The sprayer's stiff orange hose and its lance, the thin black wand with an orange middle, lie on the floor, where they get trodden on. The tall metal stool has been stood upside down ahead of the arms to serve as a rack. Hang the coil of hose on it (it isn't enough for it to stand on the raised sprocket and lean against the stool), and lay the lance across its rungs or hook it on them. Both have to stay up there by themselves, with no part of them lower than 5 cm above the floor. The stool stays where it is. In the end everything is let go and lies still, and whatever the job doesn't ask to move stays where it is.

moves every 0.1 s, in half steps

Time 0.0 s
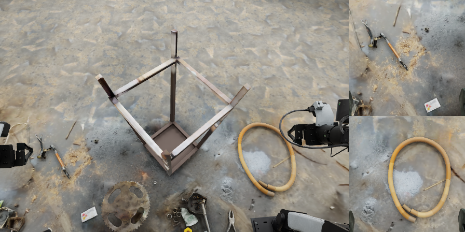C560 R619670332495588547600502507098 L378667314496586551600501506098

R494526500500500500460 L496528506504494500460
R488552497500498500460 L491558513508490503460
R486548495502498500477 L491554513508488503465
R486540499506498498500 L486546523516484505485
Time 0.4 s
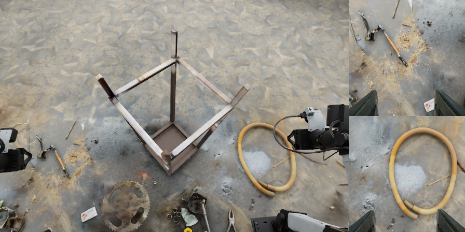C560 R617679330494590543600503509057 L377678313495587549600500509048

R486536505512500499500 L483542535523484508492
R482552503510500499500 L483560533523482508500
R482558505508500499500 L481564535523480508500
R483556509510500499500 L478560542525478508500
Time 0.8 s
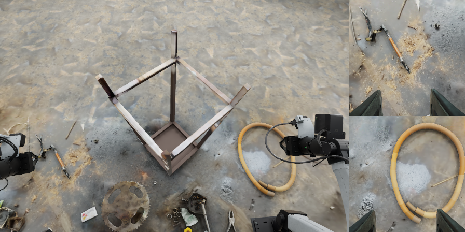C560 R614690329493590543599502511057 L376691315490585552599502517044

R485556511512500499500 L478558544527478510500
R491530511512502499500 L481528539525482508500
R491530511512502501500 L481526537525482508500
R489534513512502501500 L479530538527480508500
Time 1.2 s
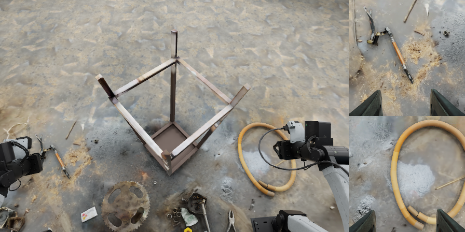C560 R612699329493589545599502512057 L374702318483581556597503525044

R484556505508500501500 L481554537525480508500
R488536505508500501500 L484536529519484508500
R487532509510502499500 L481530535523482508500
R487534511512502499500 L479536540525482508500
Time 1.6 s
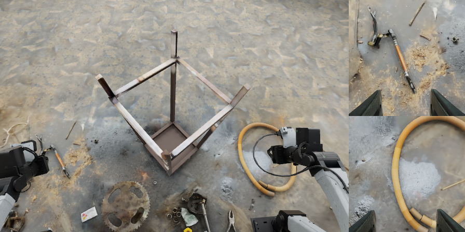C560 R609709328492589545599502513057 L373712321477577559595504531044

R483552507510500499500 L479562538523480508500
R484564505508500501500 L479572536521478508500
R483564509510502501500 L478564542525476508500
R483554513512502501500 L476546544527478508500
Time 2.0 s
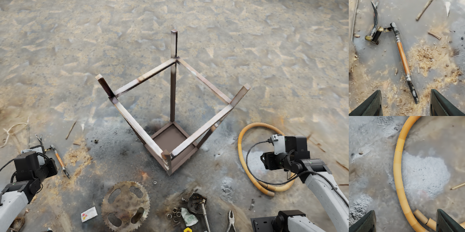C560 R607722326491590543599502515057 L371728322471576559592505539044

R483554517512502501500 L476542544529478508500
R480558518514502501500 L476542544531478509500
R483558517512502501500 L479538540529480508500
R483564515510502501500 L479538540527480508500
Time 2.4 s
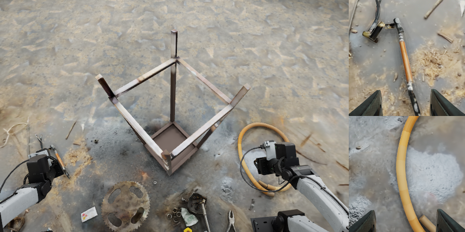C560 R604734325491589544599502516057 L369740325465572560588505547044

R484556519510502501500 L478528542529480508500
R482552519510502501500 L481526541527482508500
R488532519512502501500 L483512531524484506500
R490522521512502501500 L484504529524486506500
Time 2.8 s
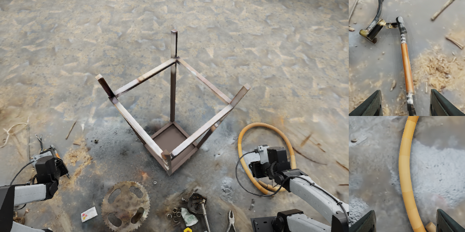C560 R601744325490589545598502517057 L367748329459567562585504552044

R492518519512502501500 L486504525522488506500
R491524515508502501500 L488514519518488505500
R491524509506502500500 L491516513514490505500
R493516509506502500500 L491508513514490505500
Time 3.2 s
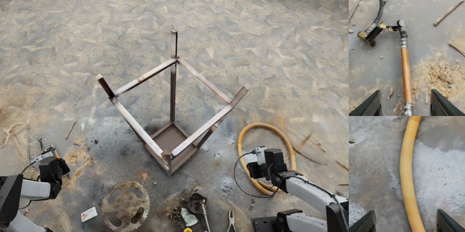C560 R600748325490588546598502518057 L366752331456564563583502556044

R493512511506502500500 L491504511512490505500
R495512510 L491504509512492505500
R495514508 L493506509510492503500
R496516504 L493508509510492503500
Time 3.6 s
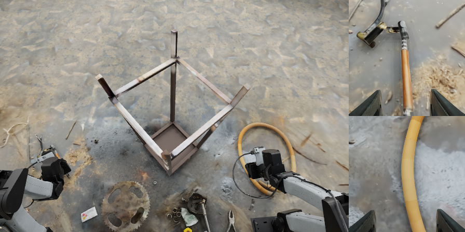C560 R599750326489587547598502518057 L366754331454562564582501558044

R498510504 L493504507508492503500
R498504504 L495498508508494503500
R500500504 L495492508506494502500
L495492508506496502500
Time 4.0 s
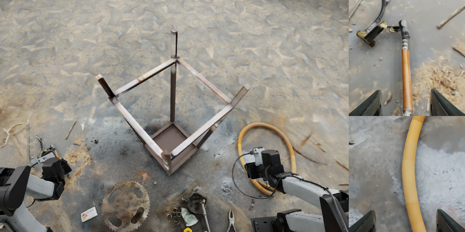C560 R599751326489587548598502518057 L366755332453561564581501559044

L496494506504496502500
L496494506504496502500
L496496506
L498496506
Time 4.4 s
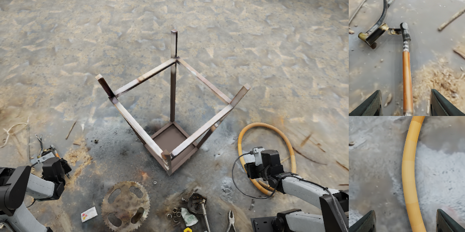C560 R599751326490587549598502517057 L365754332452560564580500560044

L498498504
hold
hold
hold
R499526514 L489522517
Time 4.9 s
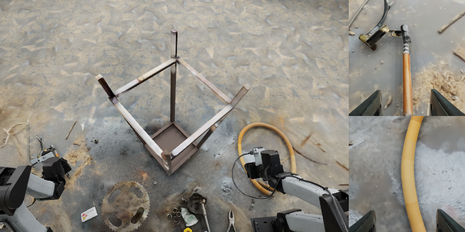C560 R599752327490587548599502517057 L365754333451559564580500560044

R498552530 L477542536
R498550530 L479540534
R496540544508500501500 L475534536
R493524560516498503500 L475526536
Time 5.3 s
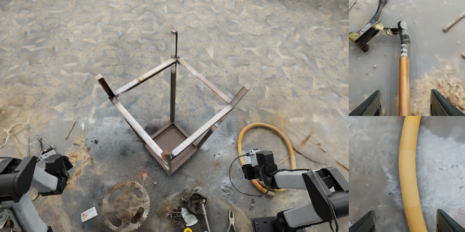C560 R599763327491590543599501517057 L362761338450560563579501561044

R493528560514498503500 L475530540
R494514554514498503500 L482524527
R494506554516498503500 L486518519
R494504550514498503500 L489516517
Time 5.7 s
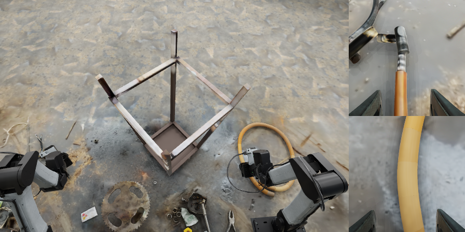C560 R598768331491589545599501517057 L359765343450559564579500561044

R495510542510498501500 L487516517
R497508536508498501500 L487516513
R497506532508498501500 L489514509
R498506530506498500500 L491514507
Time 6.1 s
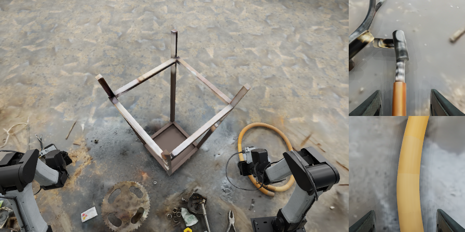C560 R598771334491588547599502517057 L357767346450558564579500561044

R498508528 L491514507
R498508528 L491514507
R500504524 L492510505
R501500518 L494508502
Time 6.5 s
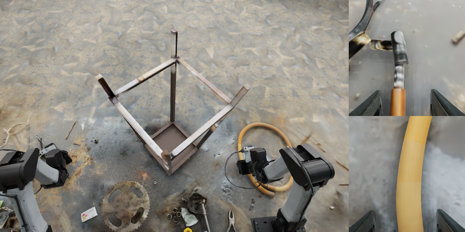C560 R597773336491588547599502517057 L356768347451558564579500561044

R501496516 L496506500
R501496514 L496506498
R503498514 L496506498
R503498512 L496506498
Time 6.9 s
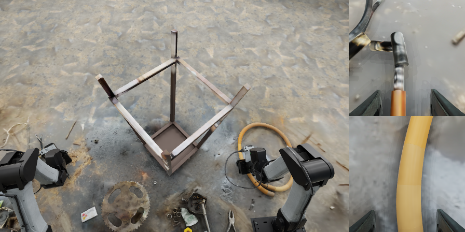C560 R597773337491587548599501517057 L356769347451559564579500561044

R501498510 L498506498
R500498506
hold
hold
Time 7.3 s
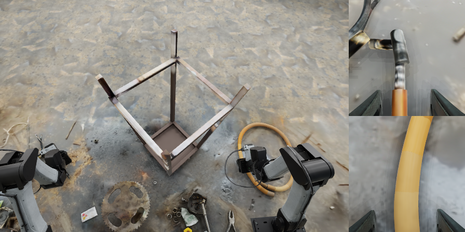C560 R597772338491587549598501517057 L356769347452559565580500559044

hold
hold
hold
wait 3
R500502498500500500460 L500498500500498500460
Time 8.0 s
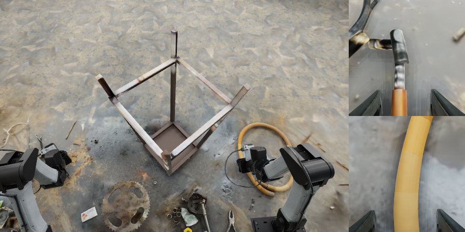C560 R597772338491587549598501518047 L356769347452559565580500559033

R500502498500500500460 L500498498500498500460
R500502498500500500463 L500498498500500500478
R500500498500500500480 L504500500500502500489
R500500498500500500481 L504500500500502500488
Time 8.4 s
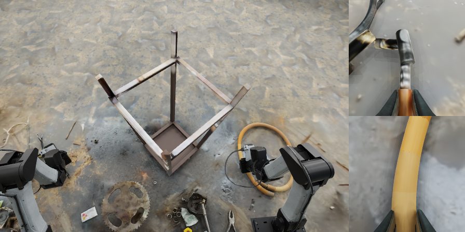C560 R598772338491587549598500517020 L356769347451559564580500560013

R500500498500500500481 L502500500500502500488
R500472498 L502472500
R500442498 L502444500
R500400498 L516404495500504500490
R500368502 L526370496504506502490
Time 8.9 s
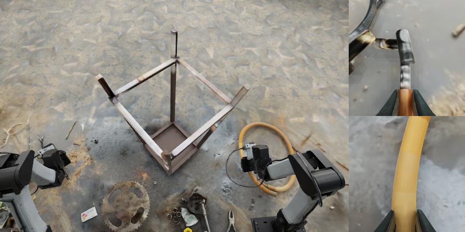C560 R598764338491587548598501517020 L357765344454563562581501559013

R498352504 L542344499512510505490
R495348508 L560340503515516507490
R493346507 L573348494513518507490
R494346505 L576360484511520507490
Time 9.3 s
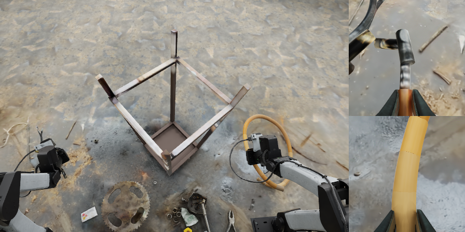C560 R597741340490586549598502518020 L368743343460560569586499551013

R496346502498500500490 L572364478509518507490
R494344500 L570366476507516507490
R492338497502500506490 L570364476507516507490
R490334495503500510490 L568364475507516507490
